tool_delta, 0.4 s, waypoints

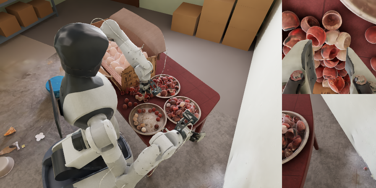R 279 836 518, 76 27 59, 60 3 -80, 126. L 33 1030 910, 6 100 1, -70 5 -71, 33. Camera 1123, 0 75 66, 100 0 0

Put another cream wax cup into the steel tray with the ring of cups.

L461449501504500454499
